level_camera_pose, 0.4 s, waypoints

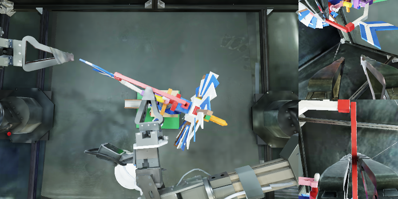R -6 381 50, -11 7 99, -10 -99 6, 7. L -165 333 112, 81 58 0, -55 77 31, 25. Camera 694, -2 100 9, 100 2 0
R499595262489507599490401506007 L459583278581558500445577531025

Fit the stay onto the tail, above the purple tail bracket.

R499595262489506599492400505000 L459583278581559500445577531025
